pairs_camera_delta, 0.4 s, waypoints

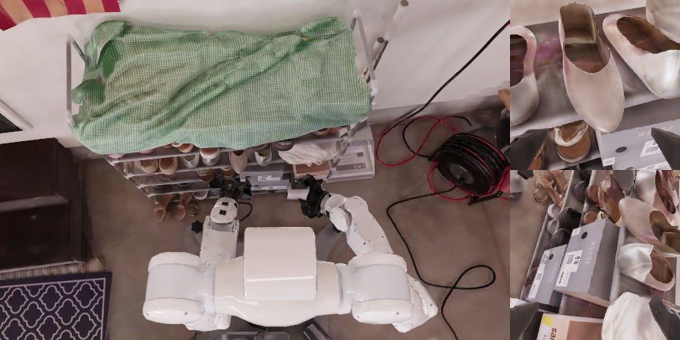R 161 68 1451, -52 -23 82, -25 -88 -41, 86. L -73 31 1522, 14 -58 80, 98 19 -4, 84. Camera 1362, 1 -32 -95

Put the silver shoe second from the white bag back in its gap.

R: position x=+0 y=+0 z=+0 rotation rx=+0.0 ry=+0.0 rz=+0.0 grip=+1 | L: position x=-10 y=+23 z=-25 rotation rx=+3.6 ry=+1.2 rz=-0.8 grip=+1
